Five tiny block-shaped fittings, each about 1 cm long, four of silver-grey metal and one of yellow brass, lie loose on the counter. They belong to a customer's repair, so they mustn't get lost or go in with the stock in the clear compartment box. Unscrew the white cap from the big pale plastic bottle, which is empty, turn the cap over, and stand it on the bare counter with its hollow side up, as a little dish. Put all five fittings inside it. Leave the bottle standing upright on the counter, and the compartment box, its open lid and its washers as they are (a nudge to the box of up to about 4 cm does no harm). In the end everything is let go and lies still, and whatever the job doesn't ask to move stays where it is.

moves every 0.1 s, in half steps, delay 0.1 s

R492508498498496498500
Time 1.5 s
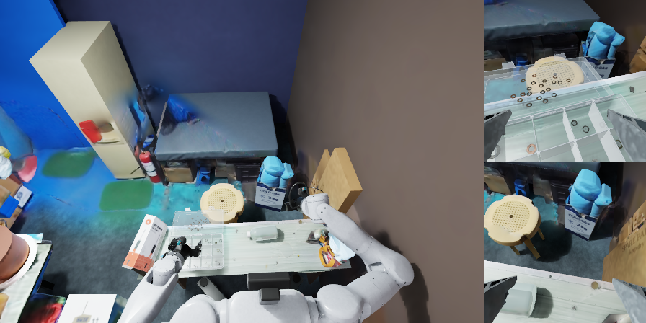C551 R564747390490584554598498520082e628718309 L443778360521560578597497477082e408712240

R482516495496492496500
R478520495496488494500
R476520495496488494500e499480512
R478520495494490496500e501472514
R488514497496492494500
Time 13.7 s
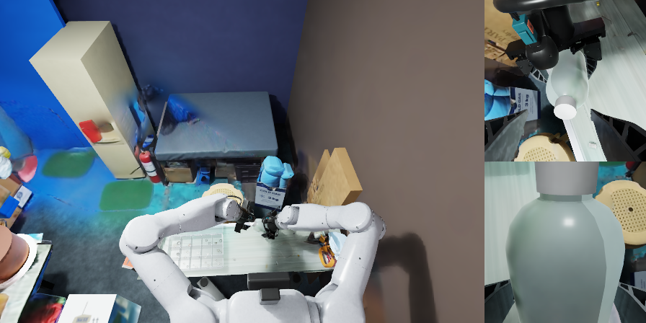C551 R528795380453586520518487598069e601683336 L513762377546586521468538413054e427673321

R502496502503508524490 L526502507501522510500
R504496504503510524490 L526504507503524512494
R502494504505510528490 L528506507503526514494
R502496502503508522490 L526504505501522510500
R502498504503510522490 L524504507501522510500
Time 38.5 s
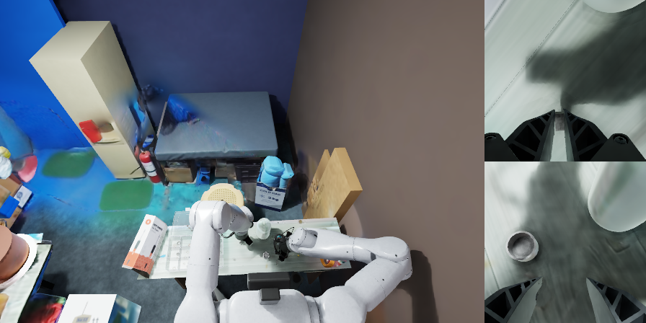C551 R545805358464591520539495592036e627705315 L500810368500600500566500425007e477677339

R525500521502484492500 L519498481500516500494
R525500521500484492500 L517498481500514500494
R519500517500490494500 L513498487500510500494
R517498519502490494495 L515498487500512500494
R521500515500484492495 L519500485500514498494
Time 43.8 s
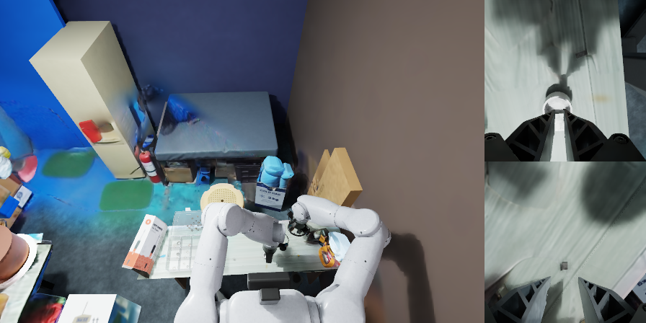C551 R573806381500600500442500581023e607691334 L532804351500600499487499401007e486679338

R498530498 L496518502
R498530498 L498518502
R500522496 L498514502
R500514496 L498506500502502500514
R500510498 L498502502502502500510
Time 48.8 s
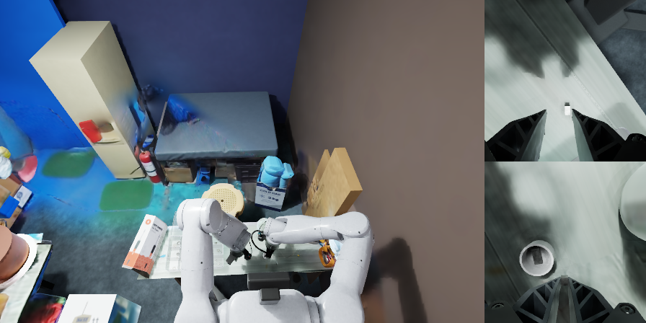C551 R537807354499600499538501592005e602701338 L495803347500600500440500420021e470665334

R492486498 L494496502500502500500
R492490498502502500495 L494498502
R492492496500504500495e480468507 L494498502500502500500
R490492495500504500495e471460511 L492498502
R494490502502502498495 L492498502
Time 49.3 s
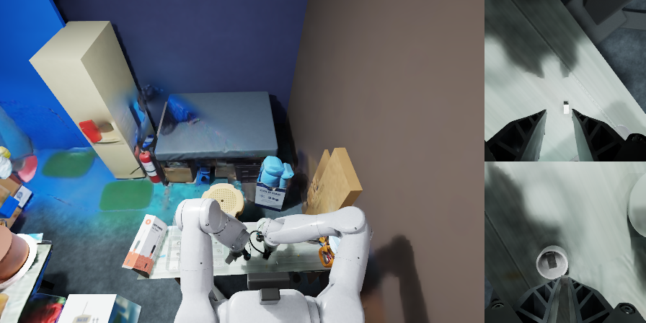C551 R535805353500600499542501591005e597695340 L494802347501600500439500421021e469665334

R494492498 L494498500500502500500
R492492496500504502495e476468505 L496498500
R490492495e470460506 L496498500500502500500
R496490502502502498495 L496498502
R494492498 L494496502500502502500
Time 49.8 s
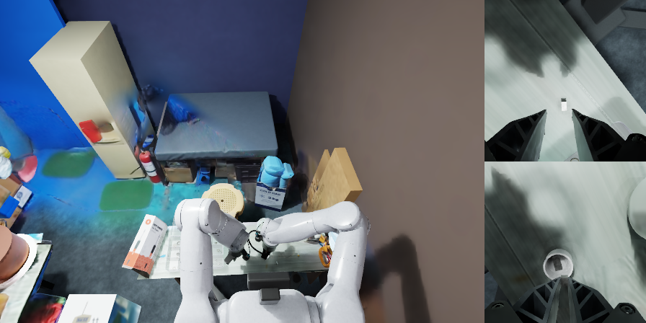C551 R533804352500600499544501590005e592688341 L493802347501600499438500421021e469664333

R492494496500502500495 L494496502
R492494496500504500495e476474503 L496498502502502500500
R490492497e472470503 L496498500
R496492500 L496498500
R496496500
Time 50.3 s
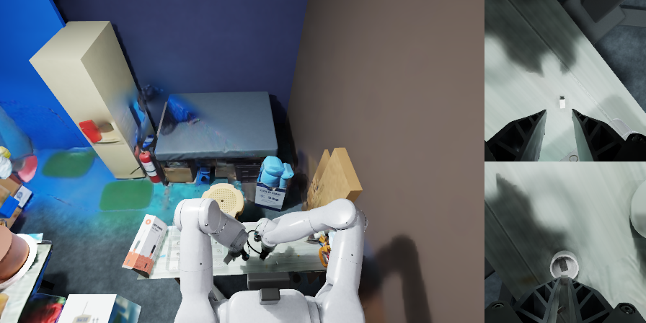C551 R532802351500600499547501588005e589684342 L493801347500600500438500422021e469664333

hold
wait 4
R504506502 L498512500
R506514504 L498524500
R508518504 L496532500
R508520504 L496532500
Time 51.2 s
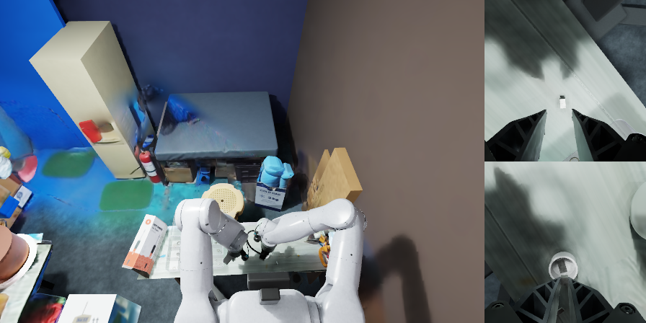C551 R532803352500600500546500589005e588684342 L492804347501600500438501422021e469666334

R508520504e488500503 L496530500
R506512500e486494503 L498520500
R504510502 L500522500
R500514502 L500528500
R500512500 L498522498
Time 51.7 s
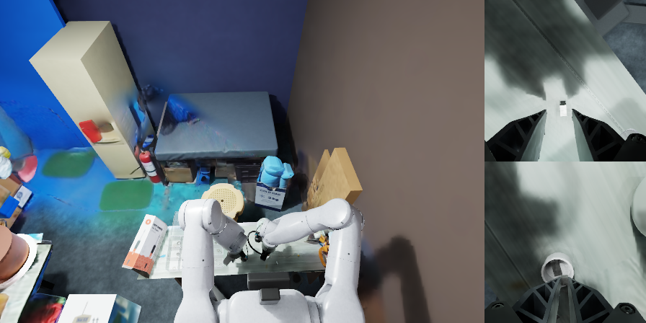C551 R533807352500600500547500588005e586685342 L492810348501600500438501422021e470671337

R500506498500502500514 L500512498
R500504500500502500510 L500508500
R512500499500496500508 L500506498500502500491
R524496497500492500500 L500504500500502500491
R530492498500494500500e514480491 L502502498500502500495
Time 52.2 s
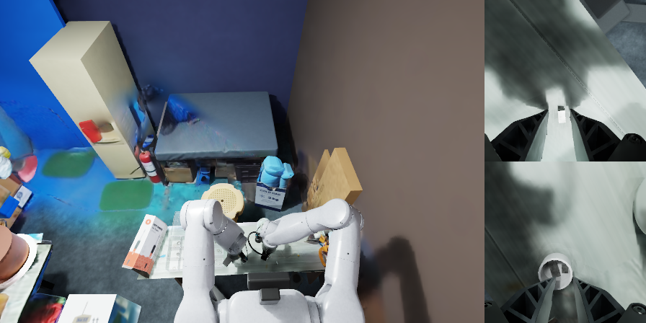C551 R534808352500600500545500589015e587686343 L491813348500600500437500422016e470673338

R530490500500494500500e514478491
R520494501
R520498501500496500500 L500502500498500500487
R526498499500492500500 L500502500498500500487
R532498500500492500500
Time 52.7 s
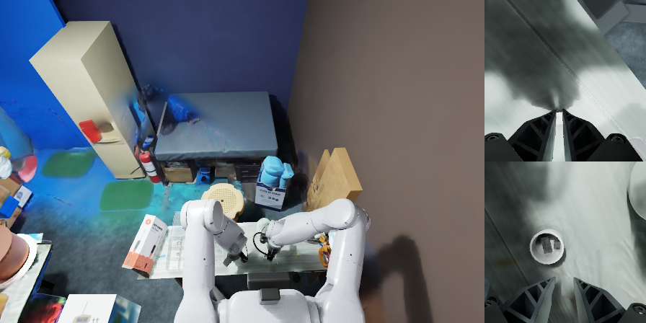C551 R540807352500600500540500592015e590682341 L492813348501600500437500422005e470673338

R528498497
R524500497500496500500 L510496501
R520500499500494500500 L522490501
R520500499500494500500 L530486502
R520498499500494500500 L530484506
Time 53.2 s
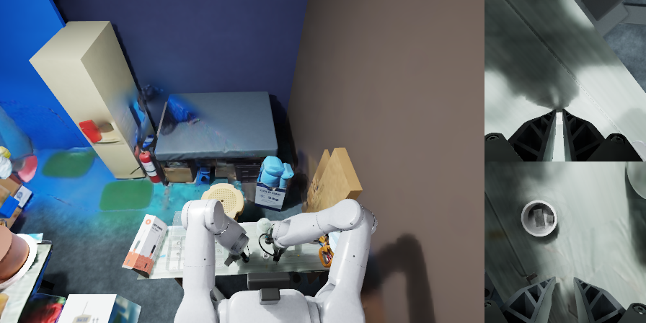C551 R547807352500600500534500594015e593681339 L494812347500600499437500422005e471673338

R522498497498494500500 L528484505
R522500499500494500506 L530490506
R522500499500494500506 L532494506
R522500497500494500500 L534498504
R522500499500494500500 L534498502
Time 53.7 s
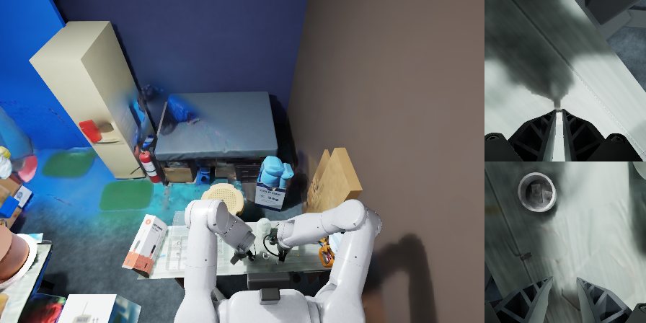C551 R552807352500600500528500596020e596679338 L501810349500600500437500422005e474672337

R516500499 L524498501
R516498499500494500500 L524498501500498500496
R520498499500492502500 L528500501
R522500499500492500500 L534500502
R522500499500494500500 L530498502
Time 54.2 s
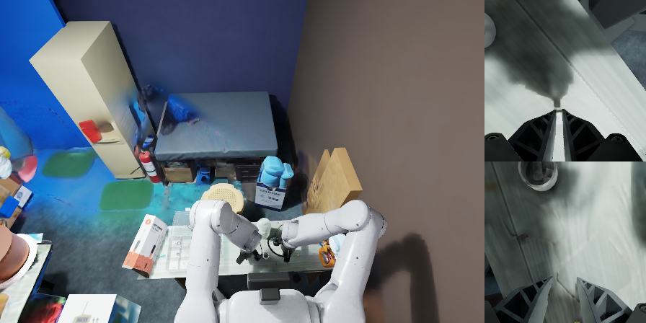C551 R557807352500600500522500598021e598677336 L507810349500600500438500422005e478674338

R520500497500492500500 L530498502
R522498497500492500500 L532498502
R522498497500492500500 L534498502
R518498499 L528498501
R518498499500494500500 L526498499
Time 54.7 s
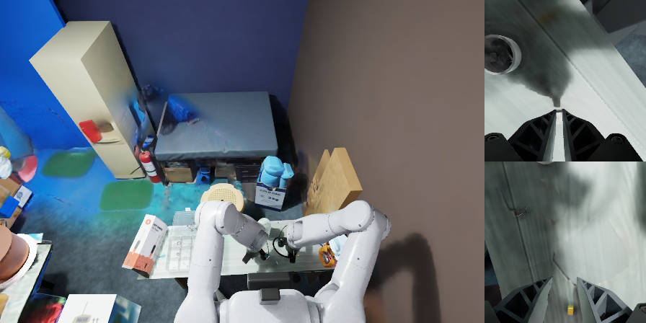C551 R562807351500600500515500599021e599676335 L514810350500600500438500422005e482675338

R520498499500490500500 L528498499
R522498499498490500500 L534496502
R514498499 L524498501e498510504
R516496501500494500500 L522494501e496506504
R516494501502490500500 L524490499
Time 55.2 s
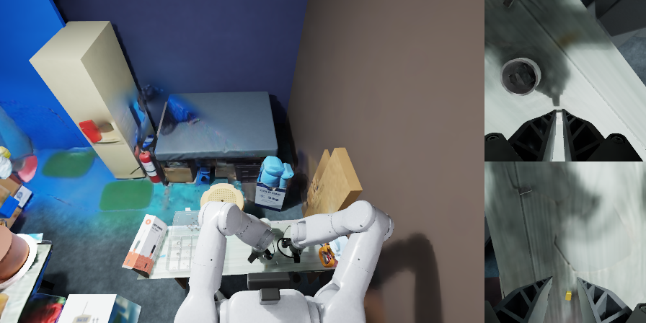C551 R566806351500600499508501600021e600674333 L520809350500600500437500422005e484677338

R518492499500492500500 L526486501
R510494499 L516490501
R510494501500498500500 L516490503
R510494499500496500500 L516488503
R510494499 L518486503
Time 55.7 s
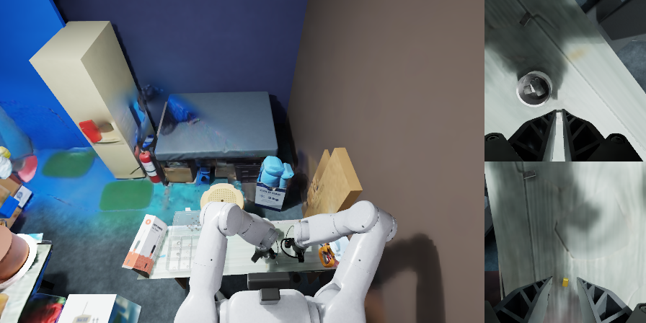C551 R569804351500600500502500600021e601671332 L525807350500600500438500422005e485677338

R508494498500498500500 L516488503e494502502
R508494498 L516488503e492504504
R508494498500498500500 L516490501
R506496498 L512492501
R506496498500498502500 L510492501
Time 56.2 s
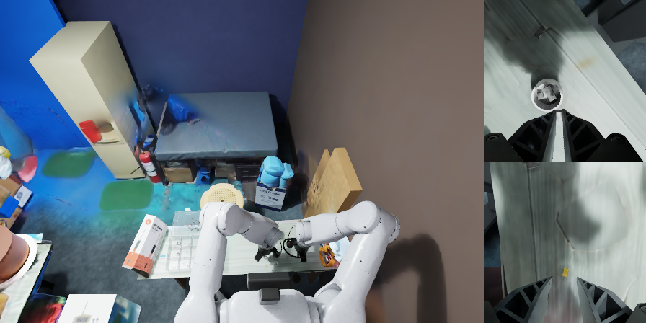C551 R571803351501600500500500600021e602670331 L527805351500600500438500422005e485677338

R506496498 L510492501
R506496498 L512490501
R504496498500498500500 L512490501
R504498498 L512492501
R506498498 L510492501
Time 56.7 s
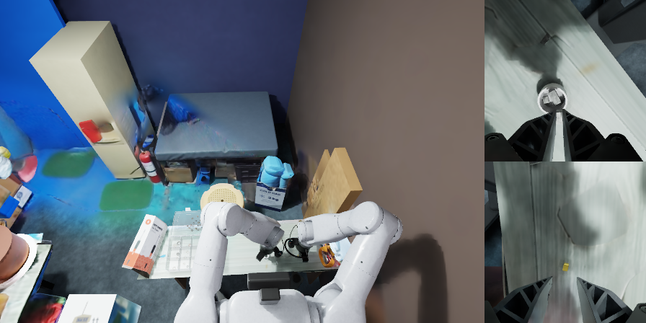C551 R573802351500600500499500600021e602669330 L529803351500600500438500422005e485676337

R506496498500498500500 L510492501e494504502
R506496498 L510490503500498500496e492504504
R504496498 L512492501
R504496496500498500500 L512492501
R504498498 L508494498
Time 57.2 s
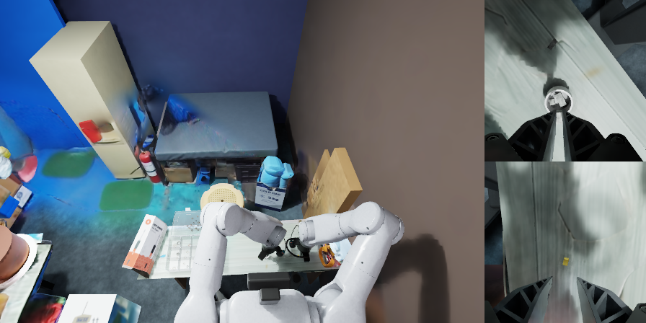C551 R574801351500600500497500600021e603668329 L531802351500600500438500421005e485677338

L504496498
hold
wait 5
R498512500 L498508500
R498524502500504500500 L494516498
R496530502 L492522498
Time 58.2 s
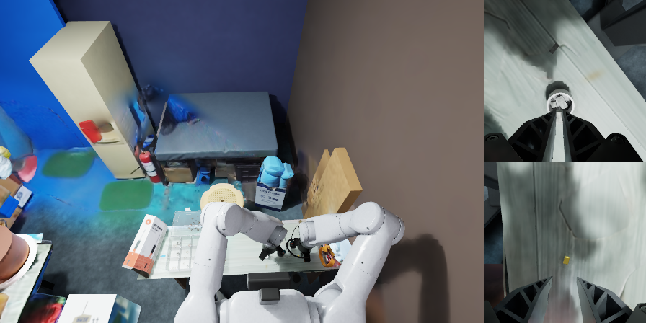C551 R574803351500600500497500600021e603669329 L532802351500600500438500421005e485677338

R498530500498504500500 L490522497
R496530500498506500500 L492522498
R496522500 L494516498
R498524500500504500500 L496514500
R498528500500508500500 L498516502
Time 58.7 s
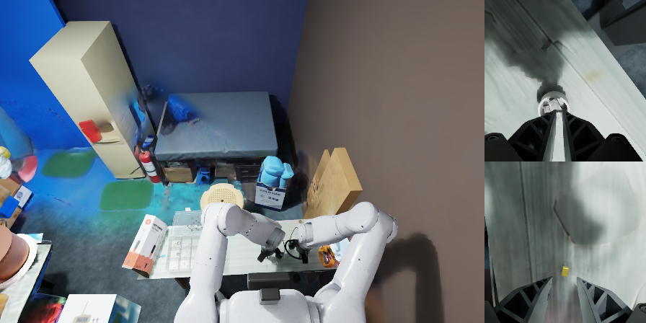C551 R574809351500600500502500600021e603674332 L531806350500600500438500421005e485680339

R498522498500508500500 L498514500
R498512498 L498508500500500500514
R500508500 L498504502500500500510
R500506502500500500492 L488498503500500500516
R498502502500500500492 L478490505500500500510
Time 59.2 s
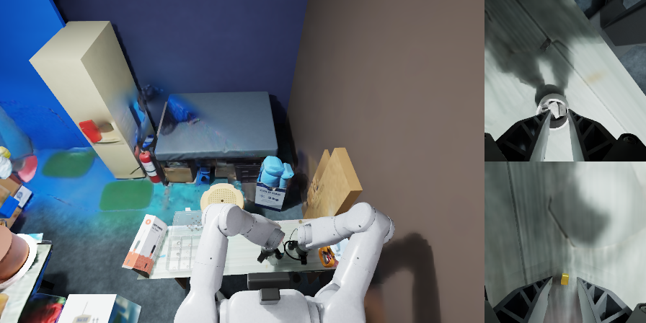C551 R574813351500600500505500600018e603678334 L530808350500600499438500421018e485680339

R496502502500500500495 L472486509502500500506
R496502500500500500486 L472484509502500500511
R498500500500500500486 L472484507500500502511
R498500500500500500495 L474484507500500502506
R498502500500500500495 L476486507
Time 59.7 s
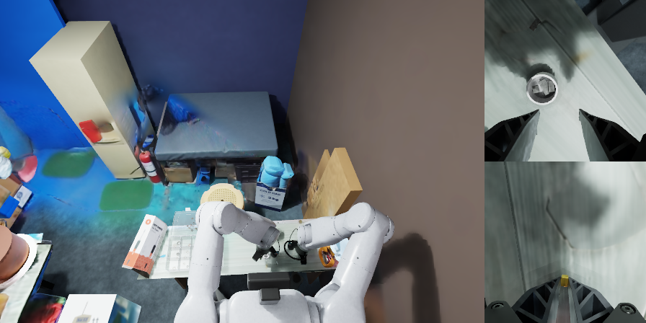C551 R574813351500600500506500600005e602678334 L524804351500600499438500421034e481676338

R488496499500506500495 L478486505502500500511
R478490499500512500495 L478488505502500500511
R472486499500514500495 L478488505500500500505
R472486501500514500495 L478486507
R472486503500512502495 L480486507
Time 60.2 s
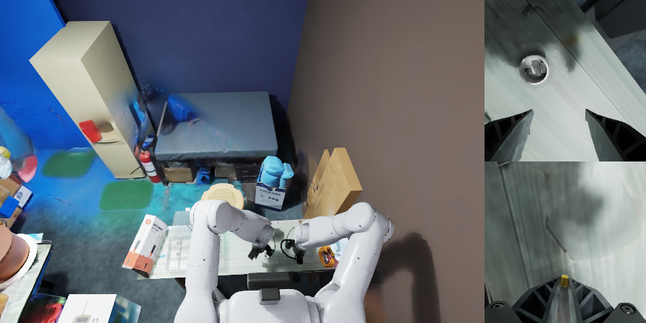C551 R569811351501600500516500599005e602678334 L519801352500600499438500422044e477673337

R480492501500508502495 L486492505
R480496501502510500495 L484490503500500500511
R474498499500514500495 L478486503500500500511
R468498496500516502495 L474484507502498500506
R470500500500516500495 L476486507
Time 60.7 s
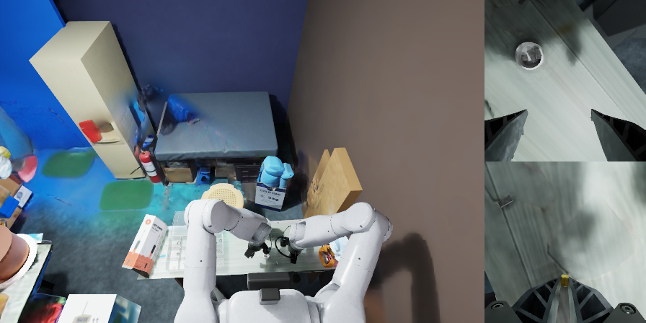C551 R564810351500600500526500597005e602679335 L516798353501600499438500421054e474670336

R478500499500510500495 L482490505
R478500501500512500495 L480488505500500502505
R474500499500516500495 L476484505500500502505
R470500500500516500495e502520504 L474482507
R470500500500518500495e502520506 L474482505
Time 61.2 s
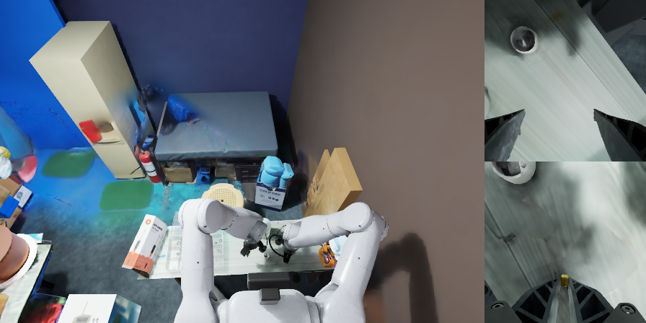C551 R557810351501600500539500592005e601682336 L511794354500600500438500421059e470666334

R470502500500520502495 L474482507
R474502501500518502495 L474482507
R474500501500516500495 L474484507
R472500501500518500495 L474484505
R472500503500518500495 L474482505
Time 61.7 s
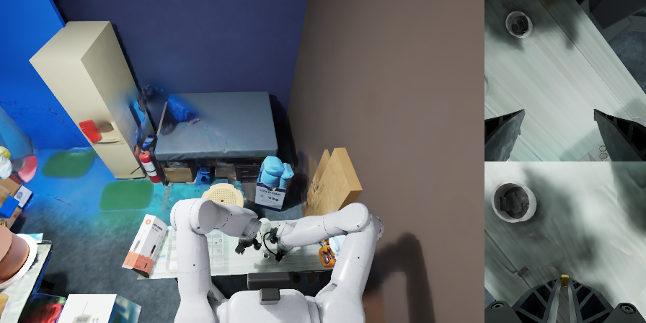C551 R550810351500600499556501583005e599686338 L504789355500600500438500421059e465661332

R476500503502516500495 L474482507
R476498503502516500495 L474482507
R476498499500518500495 L474484505
R476496501500518500495 L474484505
R478494503500518500495 L474482505
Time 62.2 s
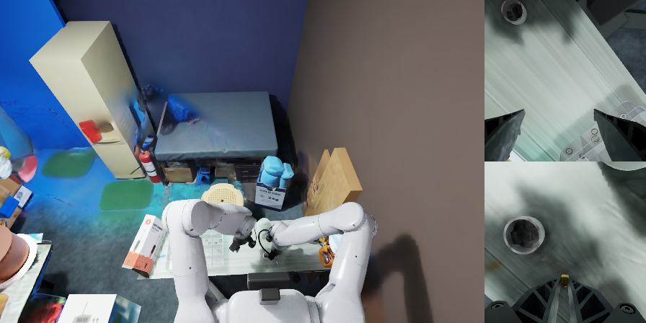C551 R544809351500600499568500573005e596687339 L499785355500600500438500421059e461658329

R480492503502516500495 L474482507
R482492503502514500495 L476484507
R488494499500510502495 L484490503
R486492501500506502495 L488494501
R486490501500506500495 L488494501
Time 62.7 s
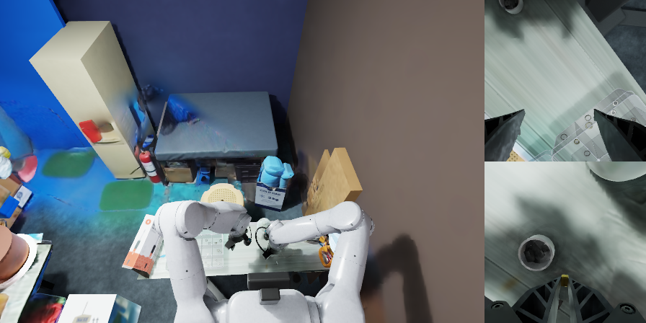C551 R540808351500600499577500564005e594687340 L494781356500600500438500421059e458655326

R484488503502506500495 L488494503
R486488503502506500495 L490494503
R486490501500504500495 L490496501
R486492501500504500495 L490496501
R490492503e502504500 L492496502
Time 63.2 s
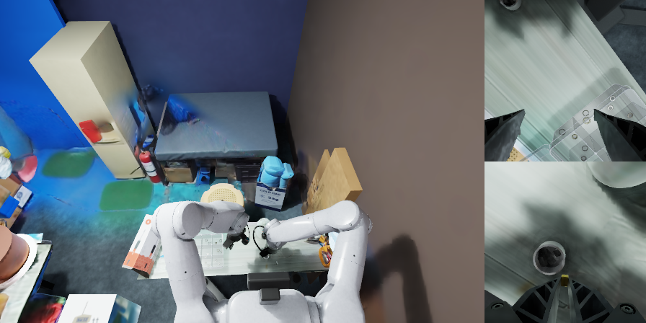C551 R537806351500600499580501559005e593686341 L492780357500600500438500421059e457654325

R492492506502504500495e504504500 L492496502
R492494502 L492498502
R492494502500504500495 L492498502
R492494502500504500495 L494498502
R490492503502504500495 L494496502
